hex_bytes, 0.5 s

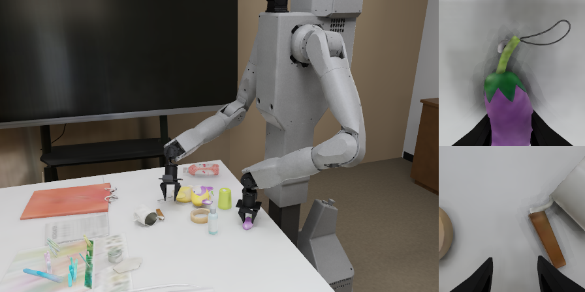R -224 844 1617, -2 89 -45, -100 0 5, 41. L 127 912 1523, 0 100 0, 97 0 -25, 32. Base. Camera 929, 0 34 94, 100 0 0

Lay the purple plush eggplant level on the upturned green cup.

80080080080080080088486A8127077E0813819B15800800800
